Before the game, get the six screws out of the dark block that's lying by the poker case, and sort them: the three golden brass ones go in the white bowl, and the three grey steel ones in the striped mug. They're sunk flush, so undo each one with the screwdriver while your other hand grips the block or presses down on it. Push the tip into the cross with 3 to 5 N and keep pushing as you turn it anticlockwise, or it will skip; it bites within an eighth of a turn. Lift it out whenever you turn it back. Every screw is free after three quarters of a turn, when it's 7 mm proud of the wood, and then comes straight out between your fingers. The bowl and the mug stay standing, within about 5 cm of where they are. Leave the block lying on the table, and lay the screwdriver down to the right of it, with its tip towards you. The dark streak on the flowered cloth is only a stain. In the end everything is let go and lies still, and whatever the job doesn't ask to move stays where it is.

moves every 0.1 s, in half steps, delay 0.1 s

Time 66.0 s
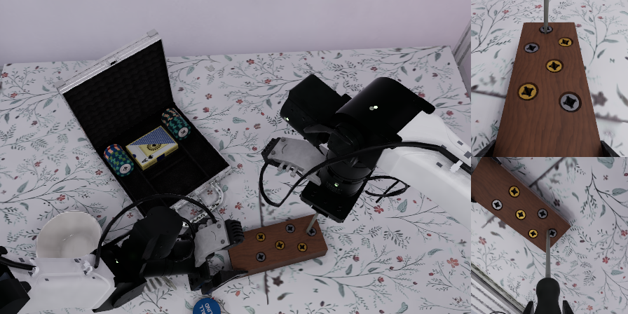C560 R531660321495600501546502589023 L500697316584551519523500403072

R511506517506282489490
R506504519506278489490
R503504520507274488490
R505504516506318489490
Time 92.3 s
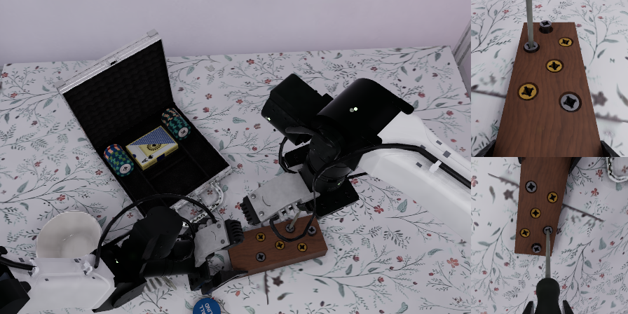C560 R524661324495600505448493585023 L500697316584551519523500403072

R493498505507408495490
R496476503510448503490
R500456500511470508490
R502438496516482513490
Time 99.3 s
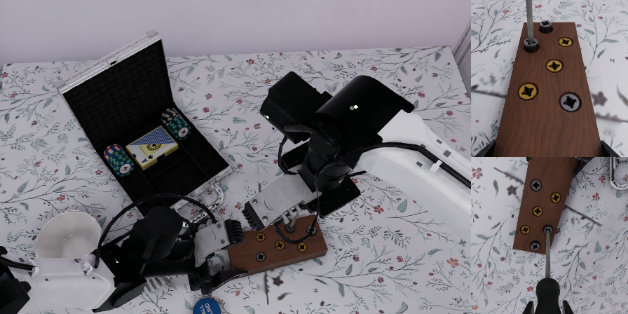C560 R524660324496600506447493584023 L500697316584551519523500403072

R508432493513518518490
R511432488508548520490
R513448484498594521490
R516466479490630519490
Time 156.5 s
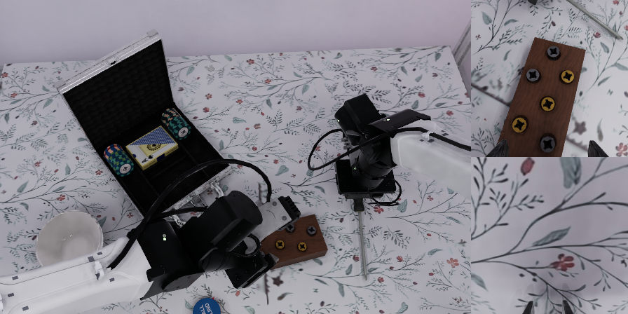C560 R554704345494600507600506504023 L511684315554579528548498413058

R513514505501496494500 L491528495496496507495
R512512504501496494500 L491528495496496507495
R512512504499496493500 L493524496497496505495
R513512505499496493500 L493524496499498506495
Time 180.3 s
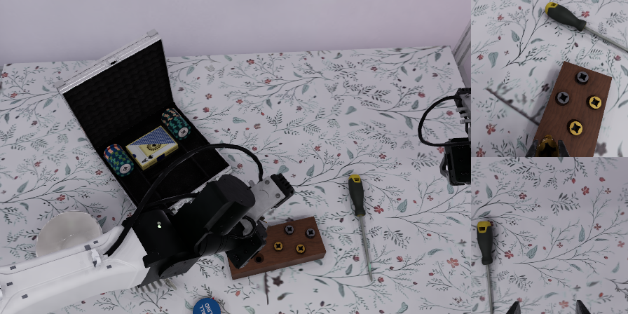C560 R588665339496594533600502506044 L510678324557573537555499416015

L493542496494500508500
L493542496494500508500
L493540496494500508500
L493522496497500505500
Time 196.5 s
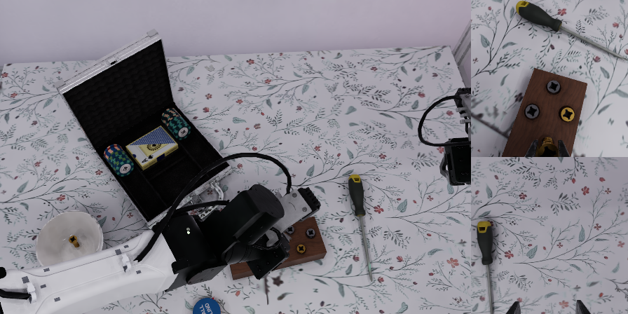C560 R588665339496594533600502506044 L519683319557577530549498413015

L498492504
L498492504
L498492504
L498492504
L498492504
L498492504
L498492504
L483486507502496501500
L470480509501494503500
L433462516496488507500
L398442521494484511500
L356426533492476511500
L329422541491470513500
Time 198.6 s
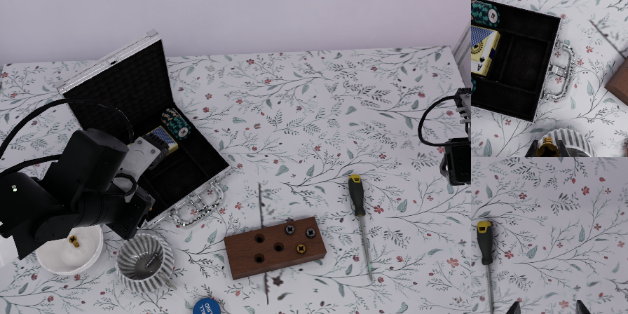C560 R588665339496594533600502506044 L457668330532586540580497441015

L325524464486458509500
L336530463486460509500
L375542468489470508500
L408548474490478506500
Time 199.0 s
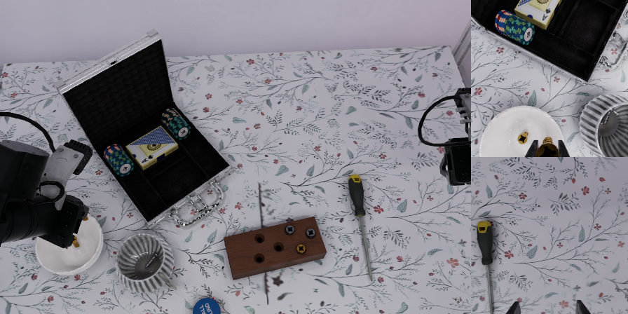C560 R588665339496594533600502506044 L429670326521588542592497461015

L449544480493490505500
L472536492497496505500
L488516501
L493506505
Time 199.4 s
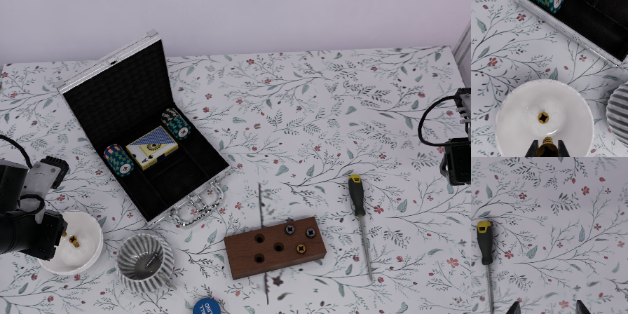C560 R588665339496594533600502506044 L421677323516591539595497468015

L493500505
L493502501
L491504500
L492504498
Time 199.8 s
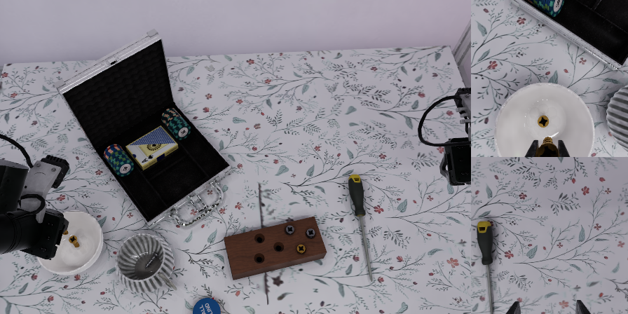C560 R588665339496594533600502506044 L421677323517590540595497468015

L492504498
L492504498
L492504498
L492504498
L492504498
L492502498
L494500499
L496498500
hold
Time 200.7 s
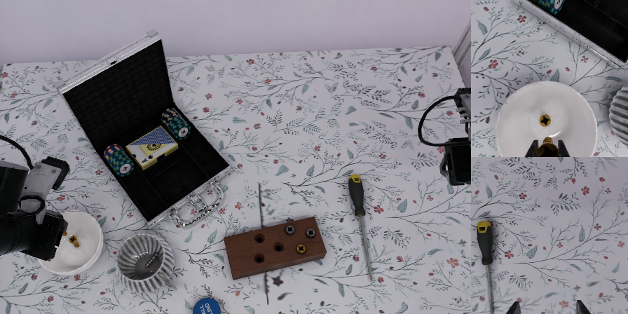C560 R588665339496594533600502506044 L421678323516590540595498468015

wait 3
L497506501
L497512501
L497530501
L499542502
L501558503
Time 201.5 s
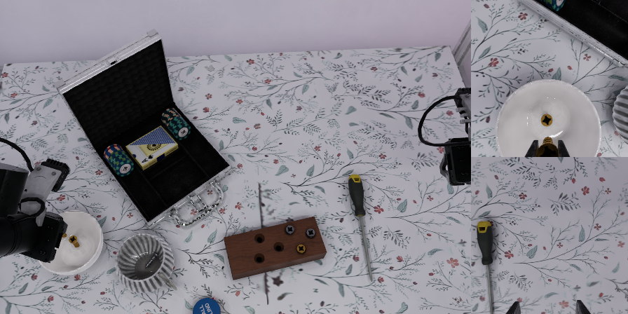C560 R588665339496594533600502506044 L420680323515590540595498468015

L501568507
L502570510
L502566513
L503546515
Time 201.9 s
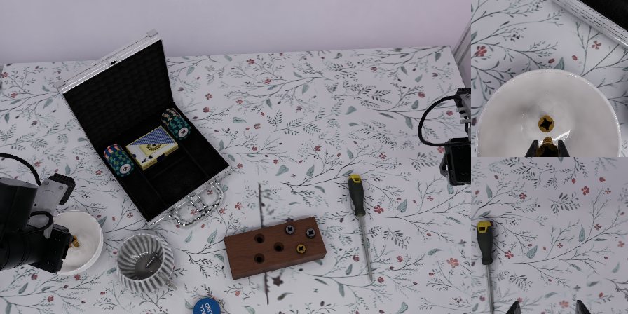C560 R588665339496594533600502506044 L419690321515591539595498468015

L504532518
L505518516
L505514512
L503512506498500499514
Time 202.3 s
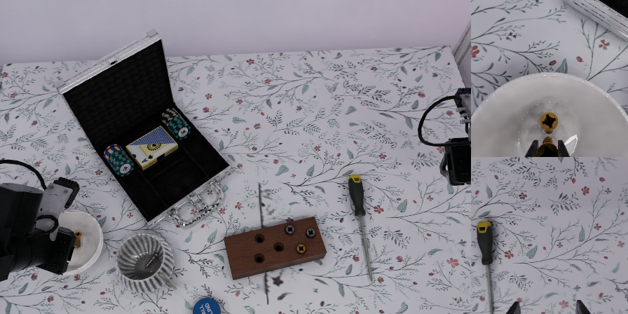C560 R588665339496594533600502506044 L419694323515590541595499468015

L502512501496500498508
L503514499
L501514498
L503514499
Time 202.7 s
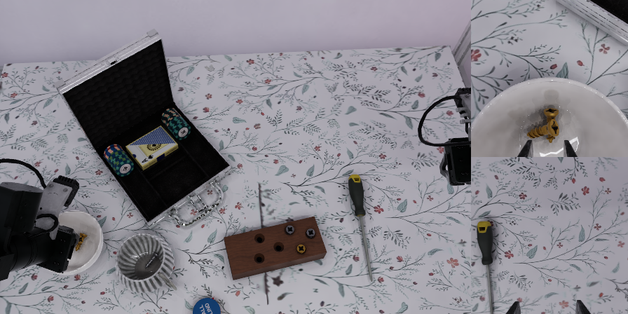C560 R588665339496594533600502506044 L419693323515589542595499468023

L501514498
L501514498
L501502498
L503490499
L503458499
L503426499
L521398507500504500510
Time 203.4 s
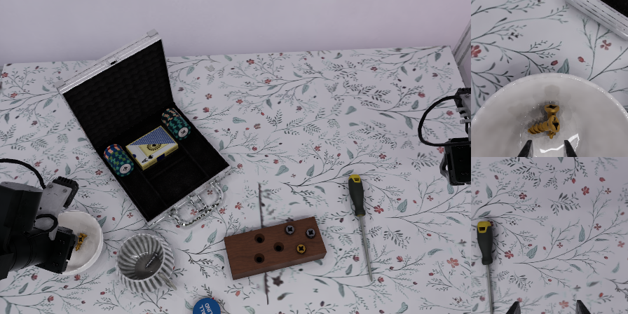C560 R588665339496594533600502506044 L419692323515590540595499468023

L535388507501508498510
L577418504498518499507
L612446502494528499500
L650472507494536499500
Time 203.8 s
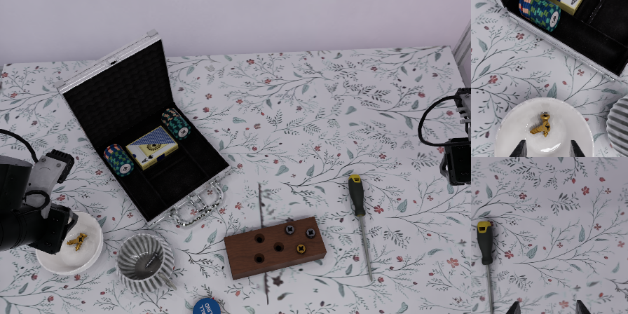C560 R588665339496594533600502506044 L426675327519587545593499463032

L668490516494538499500
L678496519496538498500
L682494519502536496500
L685496509504534493500
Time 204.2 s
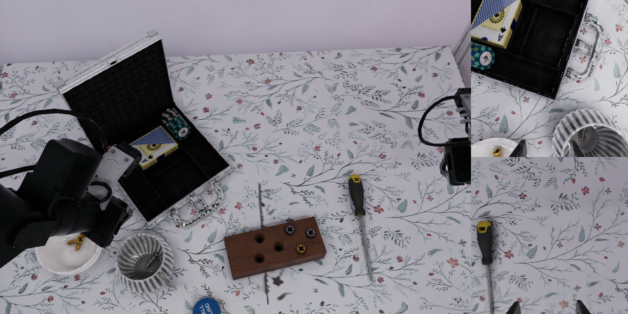C560 R588665339496594533600502506044 L452673329528588538582499442033

L687500497505534491500
L688510482506532489500
L690514474507530488500
L692518466507528488500
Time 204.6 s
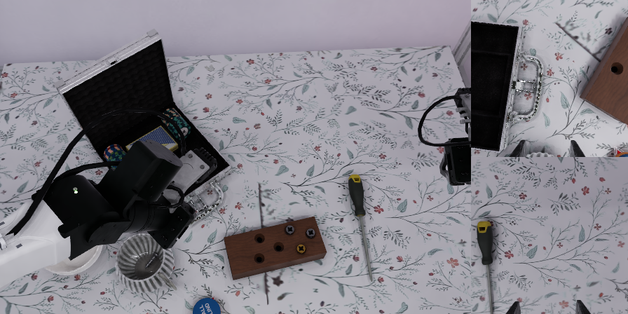C560 R588665339496594533600502506044 L480674327537587533568499427033

L694518467507526488500
L690518469506526485500
L684520468505526487500
L653530472504520488500
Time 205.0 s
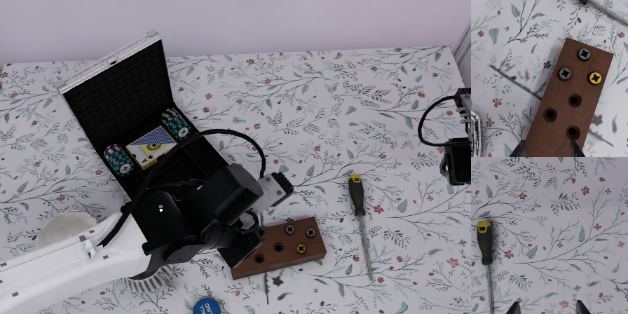C560 R588665339496594533600502506044 L509678321545584529554499416033

L627538474503518490500
L579554478501512494500
L551560489500508496500
L532562494500504496500
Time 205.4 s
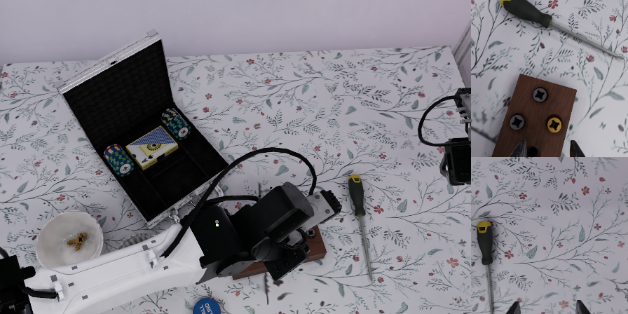C560 R588665339496594533600502506044 L525685318549583526548500412033

L525564495500504496500
L518572491
L515574490
L515562490
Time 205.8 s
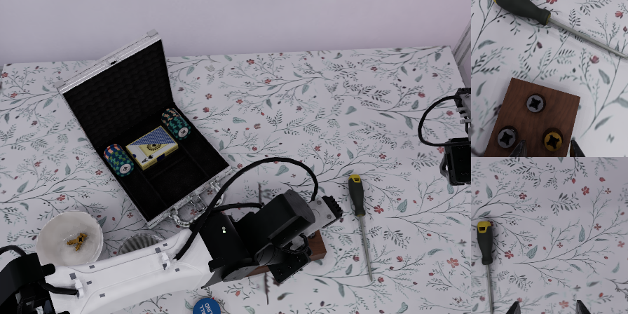C560 R588665339496594533600502506044 L527691318551582527548500412033

L515548490
L514520491
L511504492
L507506490
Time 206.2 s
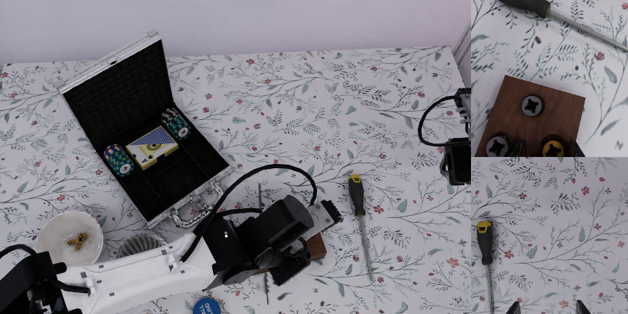C560 R588665339496594533600502506044 L527695319551581527548500412033

L507506490
L510506489
L508506489
L509506487
L508506489
L509506487
L508506489
L509506487
L508506489
L508506489
L508506489
L510506489
L510506489498502499495
L509506491498502499495
L509506491498502499495
L509504491498502499495
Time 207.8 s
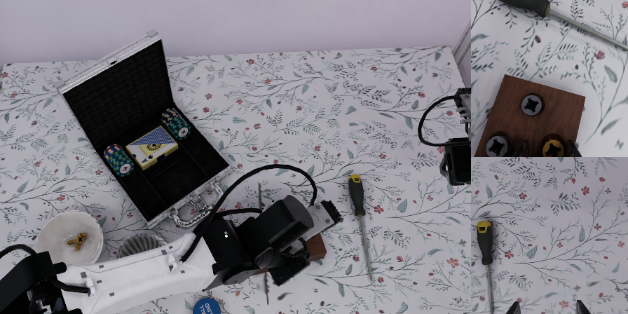C560 R588665339496594533600502506044 L527695318551582527547500412028

L509504491498502499495
L509504491498502499495
L509504491498502499495
L509506491498502499495
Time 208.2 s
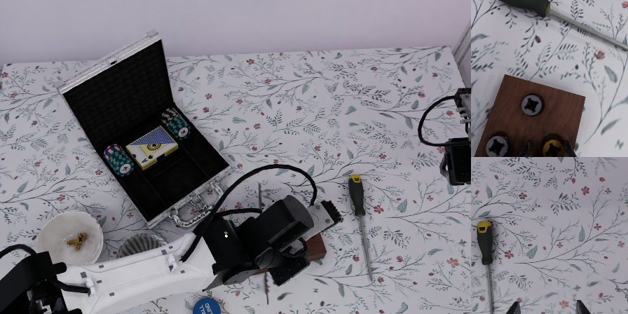C560 R588665339496594533600502506044 L527695318551582527547500412022

L508506493498502499495
L507504495498502499495
L506504497498502499495
L506504497498500499495
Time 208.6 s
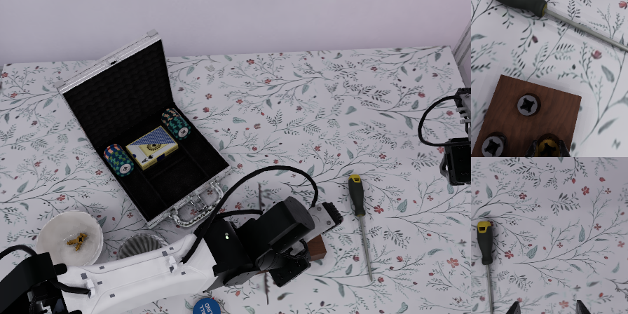C560 R588665339496594533600502506044 L527695318551582527547500412015

L505504498498500499495
L505504498498500499495
L505504498498500499509
L505504498
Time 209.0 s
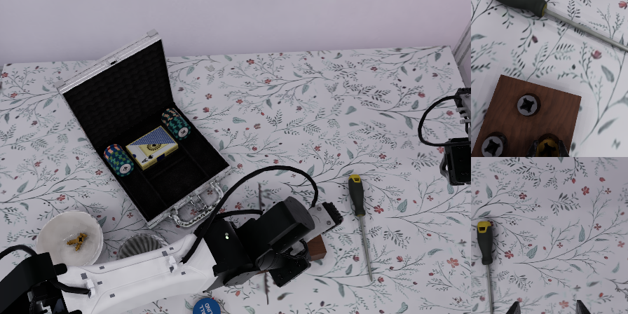C560 R588665339496594533600502506044 L527695318551582527547500412014

L515470501503500490500
L524436506507502483500
L525422509508502480500
L526408507509502478500
L526390507511502474500
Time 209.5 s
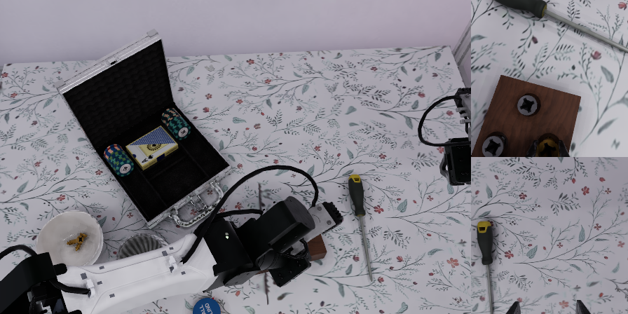C560 R588665339496594533600502506044 L527695318551581527547500412015

L526372507513502471500
L524348506515502467500
L523330508517502464500
L521346507515500467500
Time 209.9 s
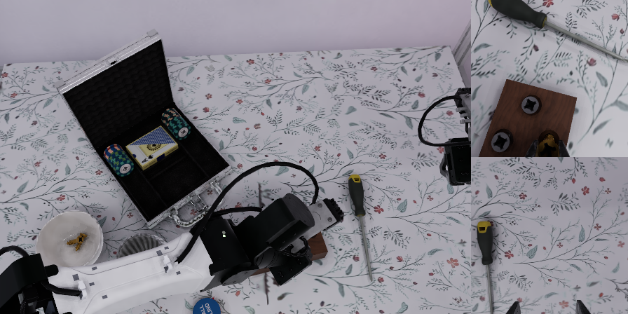C560 R588665339496594533600502506044 L528689318554579528547499411015

L518374505512500473500
L506458501503500490500
L496528495497500505500
L496532495496500507500
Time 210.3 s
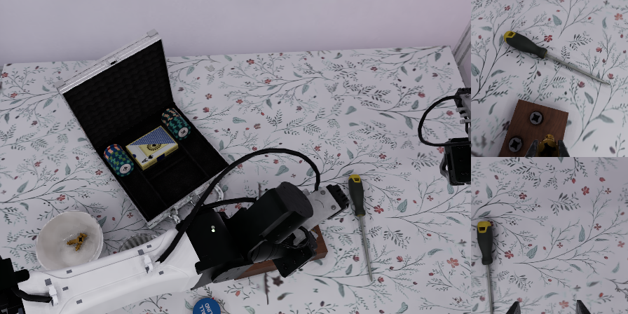C560 R588665339496594533600502506044 L530678319560574531546499411015

L496530495496500507500
L496524495497500505500
L497512496
L499504497
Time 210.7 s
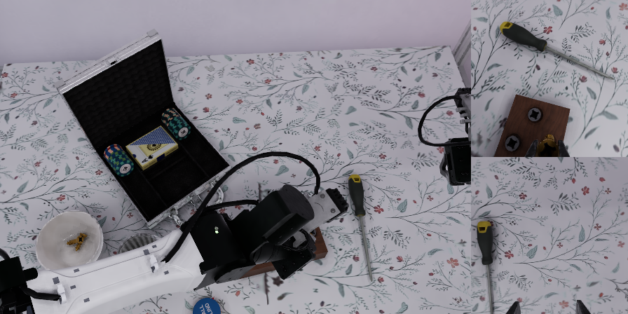C560 R588665339496594533600502506044 L529682318558576530546499411015

L499502497
L499502497
L499504497
L499502497
L499504497
L499504497
L499504497
L499502497
L499502497
L485498499499498502500
L471490503496496503500
L433476512494492508500
L397460520492486511500
L356436528491478513500
L331412542493472510500
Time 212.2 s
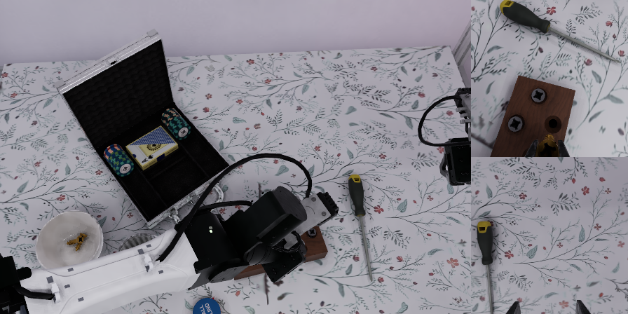C560 R588665339496594533600502506044 L522684318553580528548499412015

L316414545494468508500
L311434541493466510500
L309460533490464511500
L311476529489464512500
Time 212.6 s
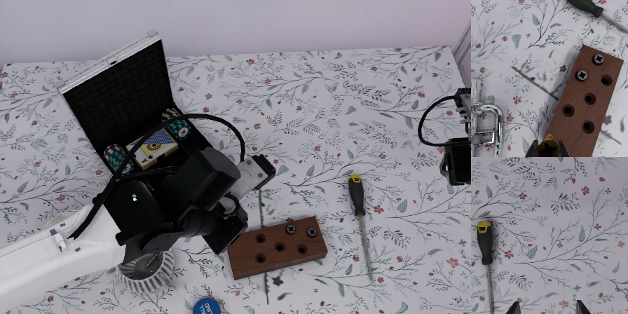C560 R588665339496594533600502506044 L497671327545583534561499421015

L310484517487462511500
L312484509488460510500
L313490490489460508500
L314498475490458506500
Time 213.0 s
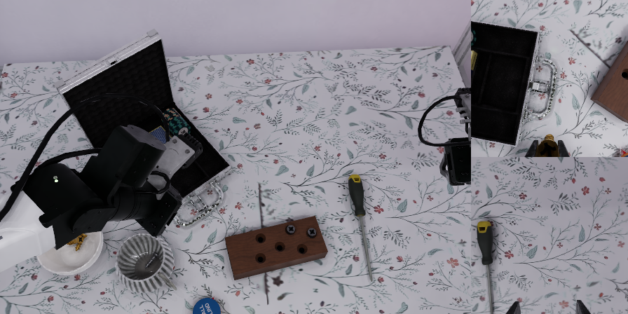C560 R588665339496594533600502506044 L469669332534586537575499434015

L316508464490456506500
L317512460491454504500
L329518464493456505500
L341526464493460505500
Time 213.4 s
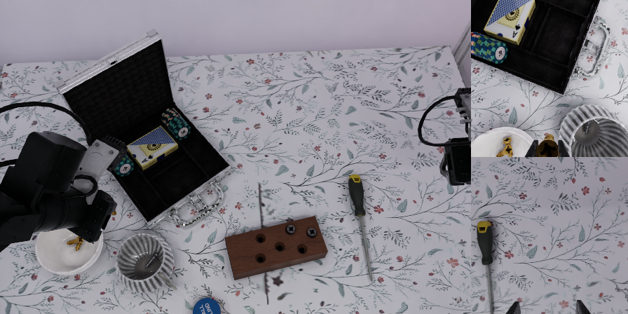C560 R588665339496594533600502506044 L441669328524588540587498451015

L378536470493468505500
L410546473494478503500
L452542479495488504500
L473536488
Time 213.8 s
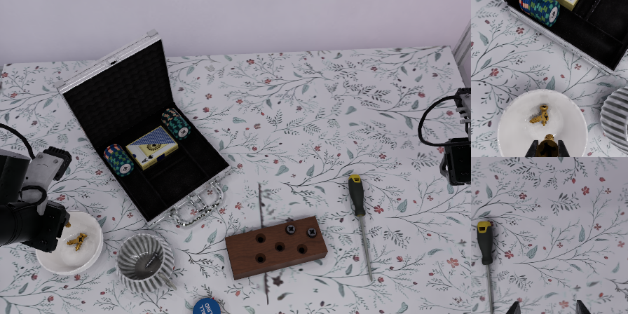C560 R588665339496594533600502506044 L422674324516590540594498467015

L488516498
L490506502
L490502502
L489502499
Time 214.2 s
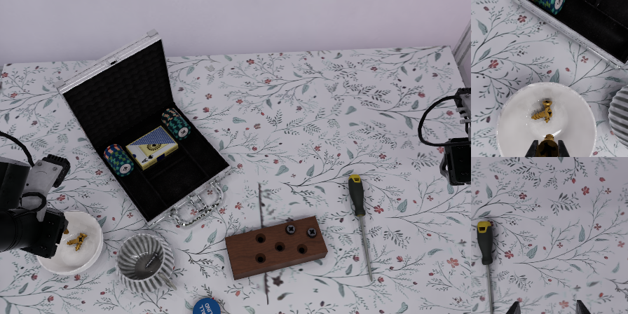C560 R588665339496594533600502506044 L421677324515591539595498468015

L488502496
L488504496
L488504496
L488504496
L488504496
L488504496
L488502496
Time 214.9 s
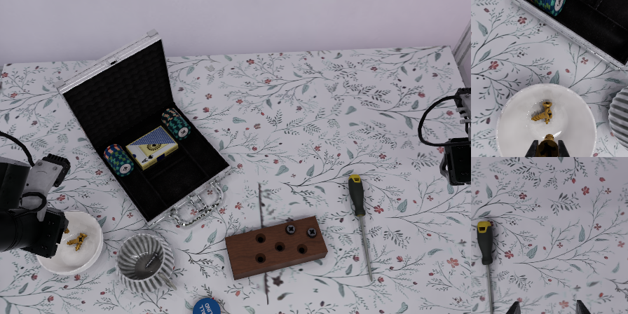C560 R588665339496594533600502506044 L421678324515591539595498468015

L491498500
L495496502
hold
hold
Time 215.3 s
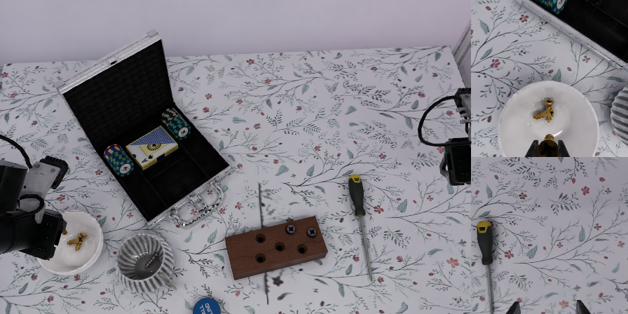C560 R588665339496594533600502506044 L420678323515590540595498468015

hold
L497506501
L497512501
L498528499
L498540499
L499556502
L502566505
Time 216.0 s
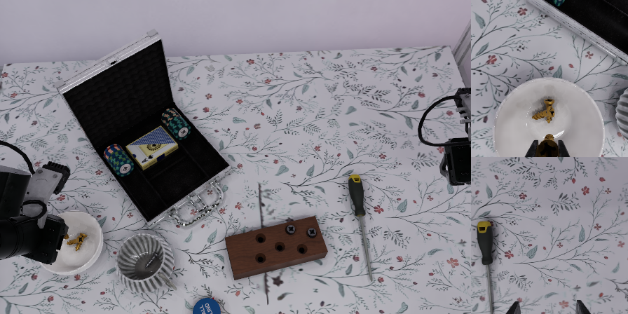C560 R588665339496594533600502506044 L420682322515591540595498468015

L503566508
L503564511
L504546514
L504532514
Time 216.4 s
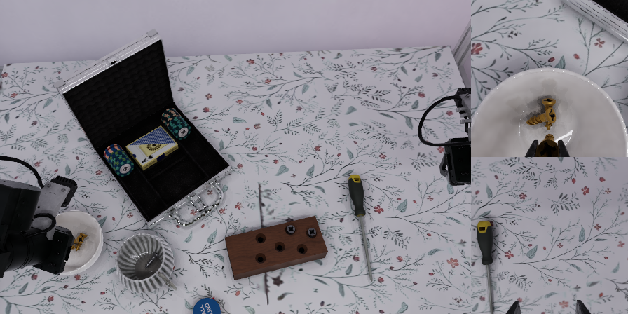C560 R588665339496594533600502506044 L419692321515591539595498468015

L504518514
L503512508
L500512504498500499514
L500512500497500501508
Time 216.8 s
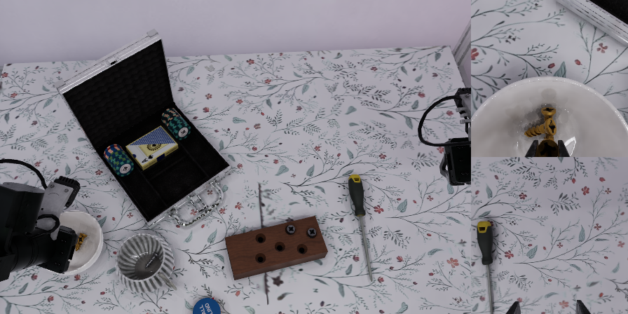C560 R588665339496594533600502506044 L420693323516590542595498468017

L499514497
L499514497
L500514496
L500514496
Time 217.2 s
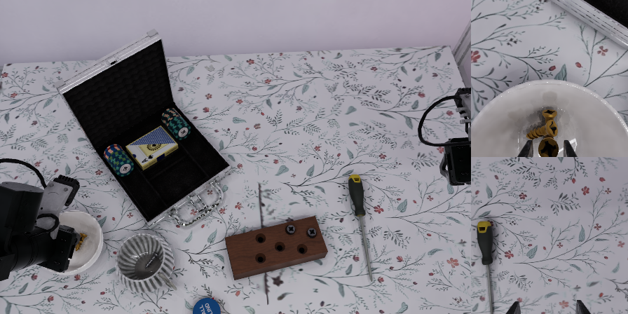C560 R588665339496594533600502506044 L420693323516589542595498468023

L500514496
L500504496
L500492496
L500460496
L499430497
L515398506498504499510
L529388509500508500510
L568414509497516501507
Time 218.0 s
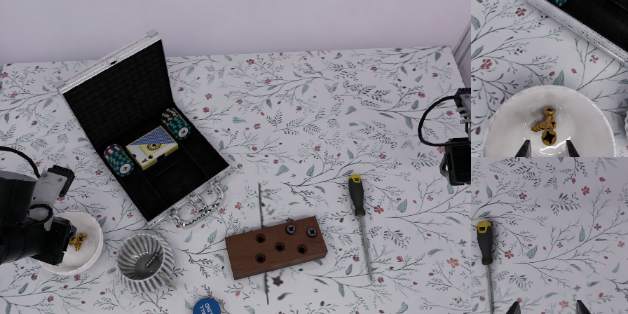C560 R588665339496594533600502506044 L421683325516589543595498468029

L599444509495524502500
L638474516495532502500
L655492527495534502500
L664496532497534501500
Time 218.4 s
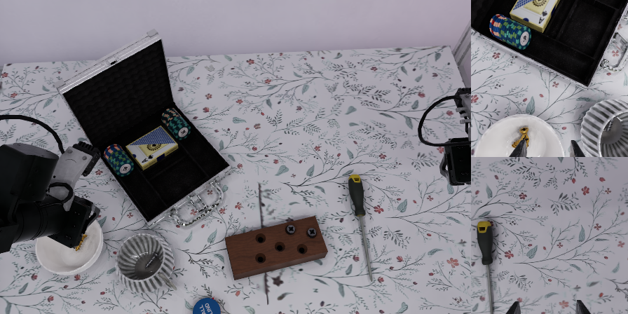C560 R588665339496594533600502506044 L437673329523587542589499454033

L669490535502534496500
L673494523505532496500
L677500512505532494500
L683510497506530492500
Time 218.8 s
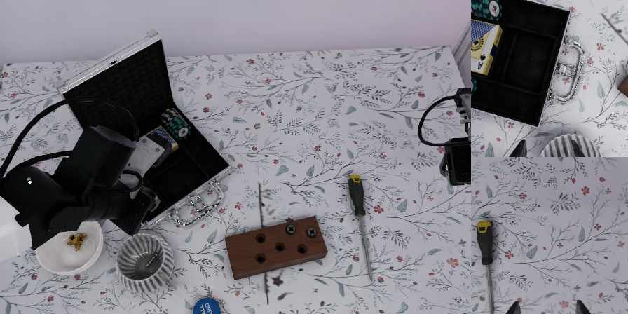C560 R588665339496594533600502506044 L463673333531587537578499438033

L687516488507530490500
L687518483507528490500
L688518482507526488500
L684518481507524488500
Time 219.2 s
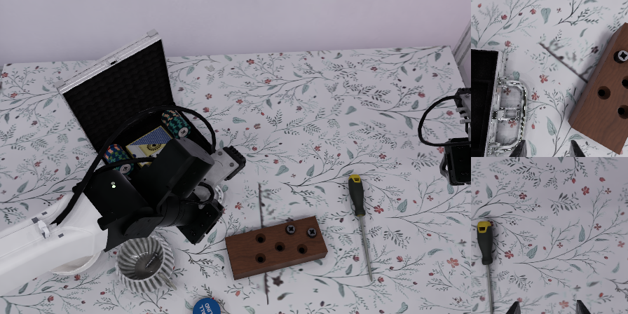C560 R588665339496594533600502506044 L491677330540586533565499424033

L678520480507524488500
L647530483505520491500
L618540485504516493500
L572554488503510495500
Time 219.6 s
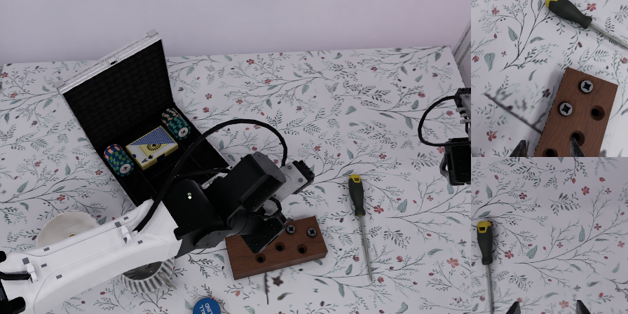C560 R588665339496594533600502506044 L517681327547583530555499416033

L544560494502504496500
L529560497
L521568495
L515574492
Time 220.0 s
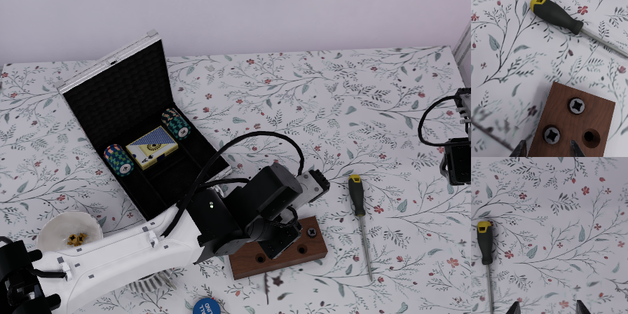C560 R588665339496594533600502506044 L522687328550581530553499415033

L513576489
L513560489
L515544490
L514518491
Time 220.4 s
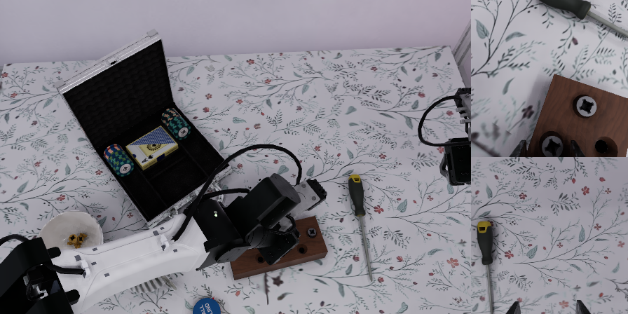C560 R588665339496594533600502506044 L522695328549582530553499415033

L509504491
L507506490
L507506490
L507506490
L507506490
L507506490
L506506492
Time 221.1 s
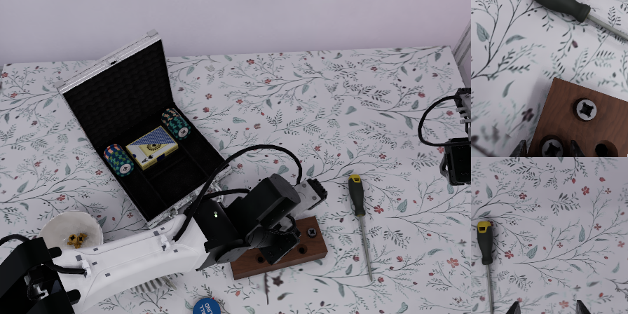C560 R588665339496594533600502506044 L523695328550581530553499415033

L508506493
L507506495
L505508496
L504506497
